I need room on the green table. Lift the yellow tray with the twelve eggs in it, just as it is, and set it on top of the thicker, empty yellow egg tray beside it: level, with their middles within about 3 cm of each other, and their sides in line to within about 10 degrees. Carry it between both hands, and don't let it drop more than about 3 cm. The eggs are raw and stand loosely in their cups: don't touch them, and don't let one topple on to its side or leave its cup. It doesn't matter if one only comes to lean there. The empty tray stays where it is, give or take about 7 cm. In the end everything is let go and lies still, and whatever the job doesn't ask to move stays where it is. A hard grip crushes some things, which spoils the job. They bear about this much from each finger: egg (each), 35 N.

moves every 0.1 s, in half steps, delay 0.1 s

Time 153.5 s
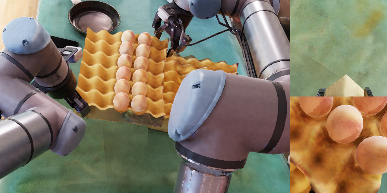C551 R548685440482598494437493577063 L491685377532593518431510572053

R538494503 L543496513502502499490
R541496504500502500490 L545496513
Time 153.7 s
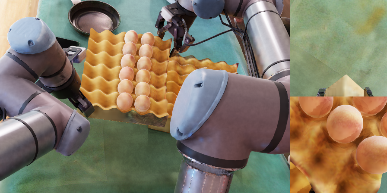C551 R551685441482598494437493578063 L493685378532593518431510572053

R537498502 L540496512
R538500503 L541498511502502499490
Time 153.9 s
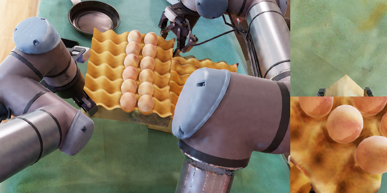C551 R554684441482598494438493578063 L496685378532593518432510572053

R538500503 L543498513
R541500504 L545498513
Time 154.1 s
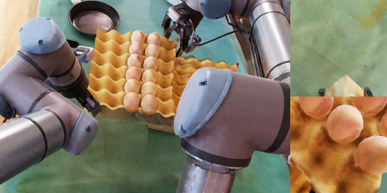C551 R555685442482598494438493578063 L497685379532593518432510572053

R537500502 L541498511502504499490
R538500503500502500490 L541498511
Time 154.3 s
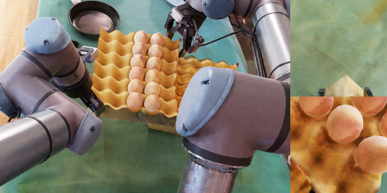C551 R558685442482598494438493578063 L500685379532593518432510573053

R540500502 L543498513
R541500504 L545498513
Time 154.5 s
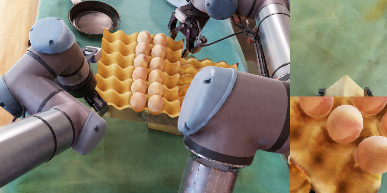C551 R560685442482598494438493578063 L502686380532593517433510573053

R537500502 L541498511
R538500503 L541498511
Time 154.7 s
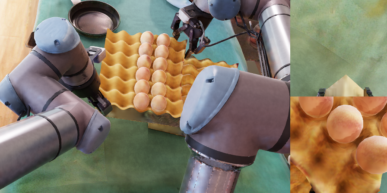C551 R564685443482598495439493579063 L505686381532593517433510574053

R538500503 L543498513
R541502504500502500490 L545498513502502499490
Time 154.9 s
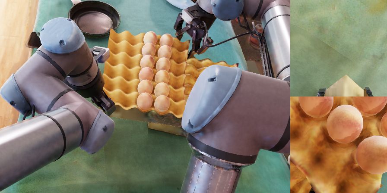C551 R565685443482598495439493579063 L507686381532593517433510574053

R535500503 L541498511
R538502503 L541498511
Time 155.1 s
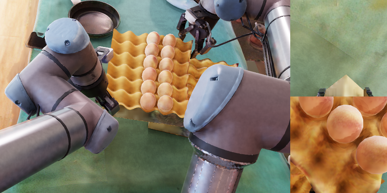C551 R568686443482598495439493579063 L509686382533593517433510574053

R538502503 L543498513
R541502504 L545498513502502499490
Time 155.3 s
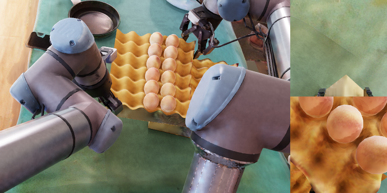C551 R571686444482598495440493579063 L512687382533593517434510574053

R537500502 L541498511
R538500503498502501490 L541498511
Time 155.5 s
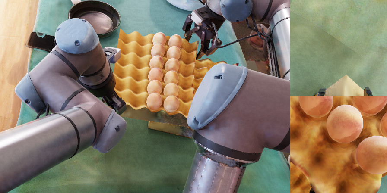C551 R573686444482598495440493579063 L514687383533593517434510574053

R538502503 L541500511
R541502504 L544500511502502499490
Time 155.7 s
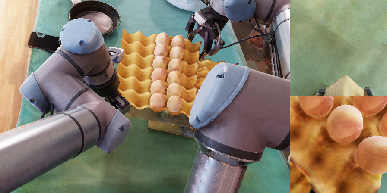C551 R575687444482598495440493580063 L516687383533593517434510574053

R537502502 L540500512
R538502503 L541500511
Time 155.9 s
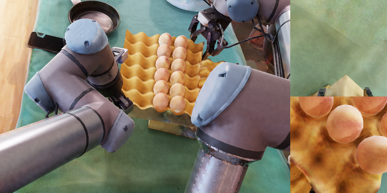C551 R578687445482598495440493580063 L518687384533593517434510575053

R538502503500502500490 L543500513502504499490
R541502504 L544500511
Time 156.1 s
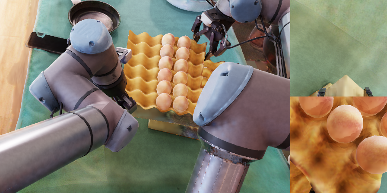C551 R580687445482598495441493580063 L520688384533593517435510575053

R537502502 L541500511
R538502503 L541500511
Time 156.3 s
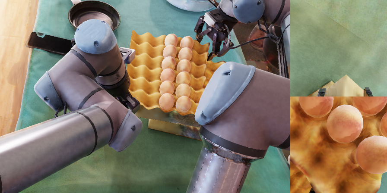C551 R583688445482598495441493580063 L523688385533593516435510575053

R538502503 L544500511
R541502504500502500490 L544500511
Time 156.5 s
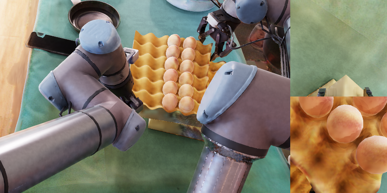C551 R586688446482598495441493581063 L525688386533593516435510576053

R537502502 L541500511
R538502503 L541500511502502499490
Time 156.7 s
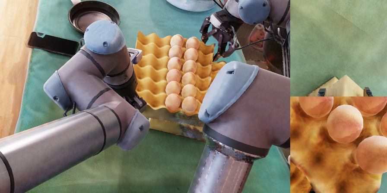C551 R589688446482598495442493581063 L528689386533593516436510576052

R540502502 L544500511
R541502504 L545500513
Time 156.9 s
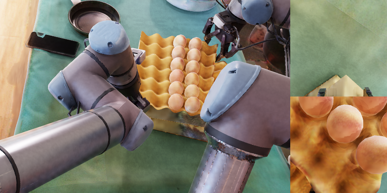C551 R591689446482598496442493581063 L530689387533593516436510576052

R535502503498502501490 L541500511
R538502503 L541500511502502499490
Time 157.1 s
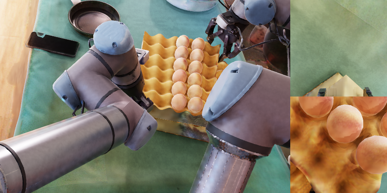C551 R593689447482598496442493581063 L532689387533593516436510576052

R538504503 L541500511
R541504504 L544500511
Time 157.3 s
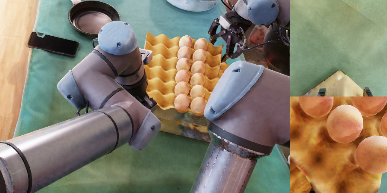C551 R596689447482598496442493582063 L534690388533593516436510576052

R535504503 L540500509502502499490
R538502503 L541502511
